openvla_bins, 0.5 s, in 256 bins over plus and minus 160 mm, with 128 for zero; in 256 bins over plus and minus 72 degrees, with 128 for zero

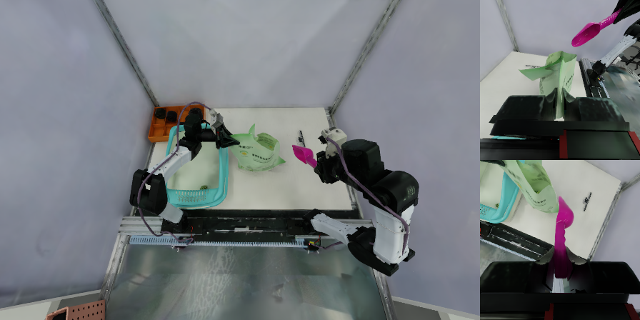R 270 25 636, -23 -30 93, 91 -40 10, 20. L -14 -85 831, 100 -1 1, 1 80 -60, 11. Camera 970, -3 -49 -87

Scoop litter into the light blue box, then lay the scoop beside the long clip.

128 128 128 128 128 128 0 171 129 127 128 130 140 1
